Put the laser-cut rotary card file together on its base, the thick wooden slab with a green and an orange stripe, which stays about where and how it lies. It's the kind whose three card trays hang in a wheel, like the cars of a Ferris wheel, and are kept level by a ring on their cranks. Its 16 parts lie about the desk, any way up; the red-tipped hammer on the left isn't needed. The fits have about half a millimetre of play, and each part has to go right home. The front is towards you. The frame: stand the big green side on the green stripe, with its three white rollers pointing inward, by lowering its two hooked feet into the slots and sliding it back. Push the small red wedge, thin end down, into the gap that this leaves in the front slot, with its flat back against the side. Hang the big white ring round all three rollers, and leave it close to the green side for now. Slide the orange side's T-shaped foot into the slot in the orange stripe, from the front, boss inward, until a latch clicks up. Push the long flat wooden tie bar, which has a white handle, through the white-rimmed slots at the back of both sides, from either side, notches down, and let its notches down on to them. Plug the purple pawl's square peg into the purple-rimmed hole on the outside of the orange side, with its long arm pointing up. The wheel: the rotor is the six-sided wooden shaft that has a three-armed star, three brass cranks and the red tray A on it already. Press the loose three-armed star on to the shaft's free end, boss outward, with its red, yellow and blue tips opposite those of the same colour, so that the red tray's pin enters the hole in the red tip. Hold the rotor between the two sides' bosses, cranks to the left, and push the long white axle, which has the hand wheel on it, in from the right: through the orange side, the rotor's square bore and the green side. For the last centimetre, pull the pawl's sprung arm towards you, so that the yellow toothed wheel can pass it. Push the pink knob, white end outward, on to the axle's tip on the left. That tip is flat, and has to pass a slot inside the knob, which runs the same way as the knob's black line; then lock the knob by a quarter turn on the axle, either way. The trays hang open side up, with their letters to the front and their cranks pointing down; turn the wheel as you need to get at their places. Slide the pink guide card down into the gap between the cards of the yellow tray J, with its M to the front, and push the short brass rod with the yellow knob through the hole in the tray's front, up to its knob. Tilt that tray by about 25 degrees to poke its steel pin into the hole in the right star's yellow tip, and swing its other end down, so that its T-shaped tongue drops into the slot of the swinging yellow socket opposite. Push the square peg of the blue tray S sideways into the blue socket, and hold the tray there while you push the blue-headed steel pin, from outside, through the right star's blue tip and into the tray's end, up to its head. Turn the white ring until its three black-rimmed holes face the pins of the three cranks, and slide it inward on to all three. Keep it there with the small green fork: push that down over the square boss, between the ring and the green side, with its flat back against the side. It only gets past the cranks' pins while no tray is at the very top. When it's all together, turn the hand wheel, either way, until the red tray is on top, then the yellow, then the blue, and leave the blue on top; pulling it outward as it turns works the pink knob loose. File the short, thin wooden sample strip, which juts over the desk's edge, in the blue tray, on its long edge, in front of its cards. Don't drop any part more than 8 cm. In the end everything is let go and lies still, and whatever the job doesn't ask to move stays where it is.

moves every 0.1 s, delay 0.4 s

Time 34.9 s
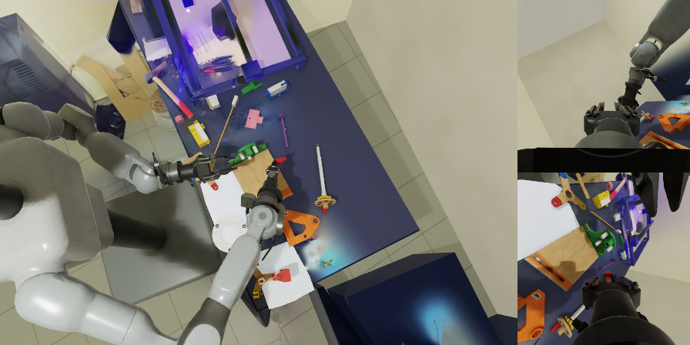C576 R519794331514565575508424564018e467722195 L488763322598484513520555419034e340779361

R486481494509507515490
R487481494510507515490
R486480494510507515490
R487481494509507516490
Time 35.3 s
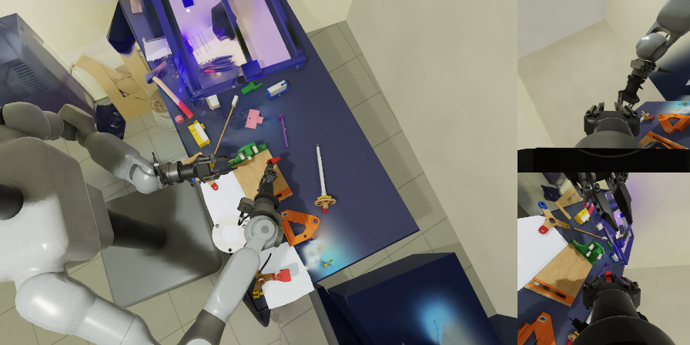C576 R514787329509557582533421551018e463723188 L488763322598484513520554418034e340780361

R486480495509507516490
R486480494509507515490
R485480494510507515490
R486481494509507515490
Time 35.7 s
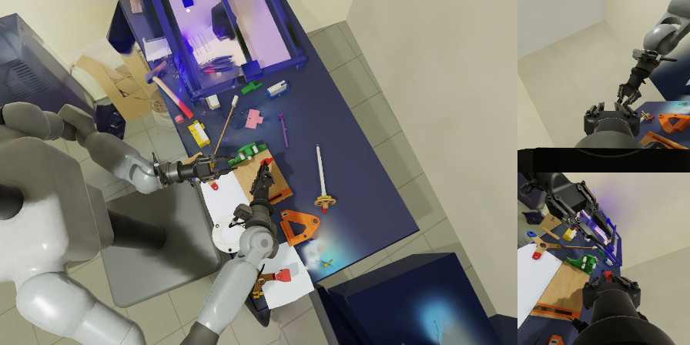C576 R509779327506547588555424536018e459723181 L488763322598484513520554418034e340780361

R486482494509507516490
R487482495509507514490
R489486495507506512490
R489488496505504510490
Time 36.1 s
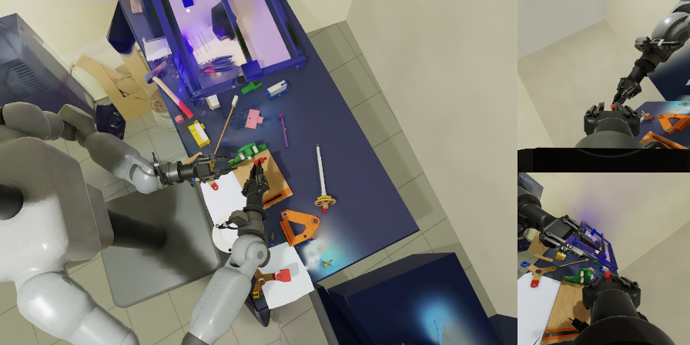C576 R503771325506536593574435520018e455724175 L488763322598484513520554418034e340780361

R494492498503502505490
R495494499503502504490
R495493499503502505490
R494493499503502505490
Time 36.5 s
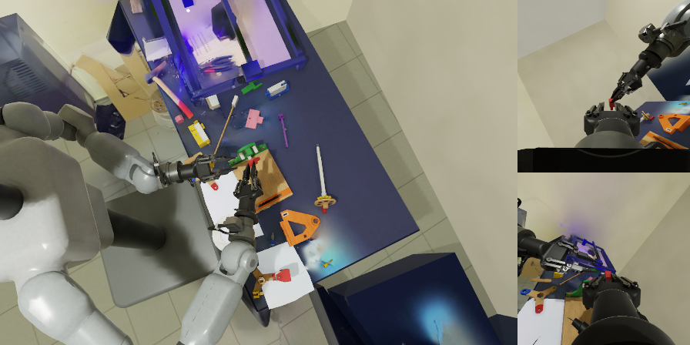C576 R499764323509526596586449506018e451723170 L488763322598484513520554418034e340780361

R496493499503502504490
R495495499503502504490
R495494499503502504490 Le497501496
R495494500502502504490 Le497502495
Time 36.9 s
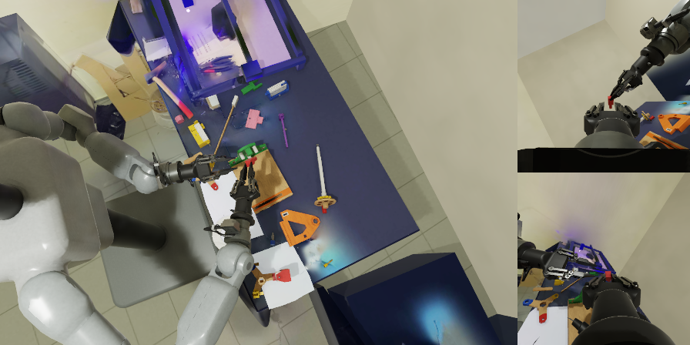C576 R497762322510523597589455502018e449723168 L488763322598484513520554418034e340780361

R497495500501501503490
R498497500
hold
hold
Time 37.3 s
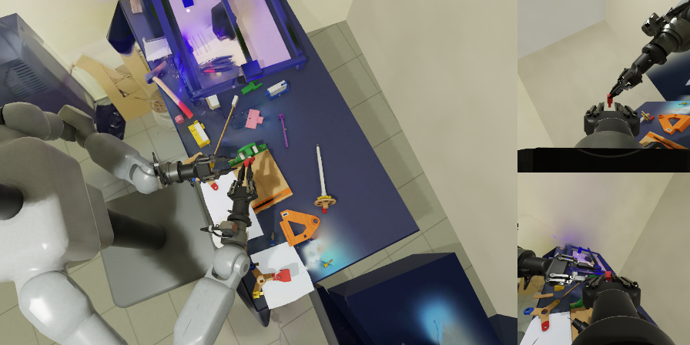C576 R496760321512520597592461497018e447723166 L488763321598484513520554418034e340780360

R499499501
R499499501
hold
L508499500
L515498501
L516497502
L513498503
L511499502
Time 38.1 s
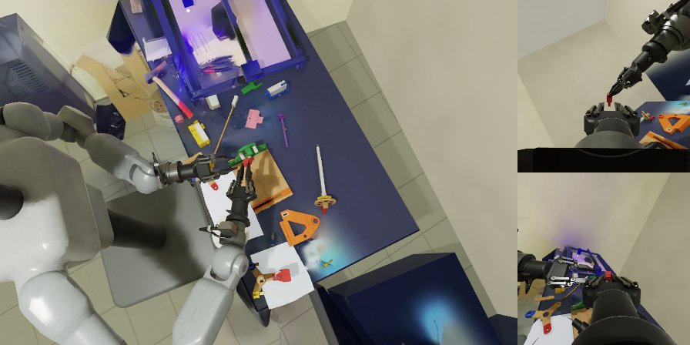C576 R495759321512520597592462496018e447723166 L488763321598484512519554418034e340780359

L510498502
L508499502
L507499502
L506499502
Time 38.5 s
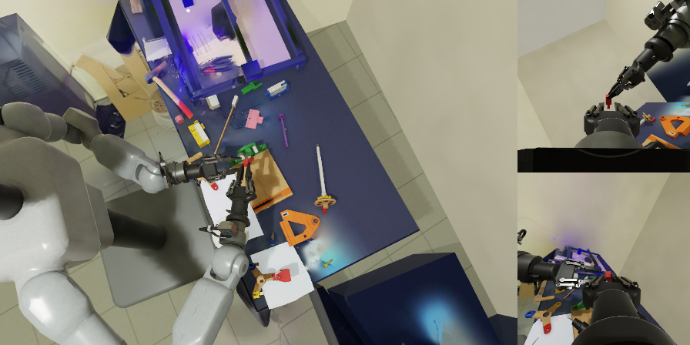C576 R495759321512520597592462496018e447723166 L494762322598483512520554418034e344781358

L506499501
L507499502
L506499502
L503499502501500501467
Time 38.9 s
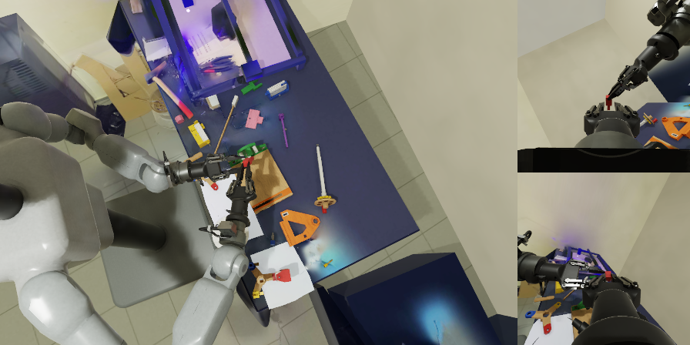C576 R495759321512520597592462496018e447723166 L496762322598483512520554418034e347781358

L501500500501500501467e499501496
L501499500500500500478e498502496
L500500499500500500482
L500500499500500500482
